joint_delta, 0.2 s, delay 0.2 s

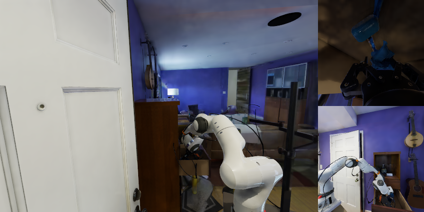R joints -55 52 1 -92 63 160 -99, 600 445 -631, 16 50 -85, -97 23 -4, 79. Camera -611 124 108, 89 43 -14, 43 -90 -4

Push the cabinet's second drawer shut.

R504456486464485480514499
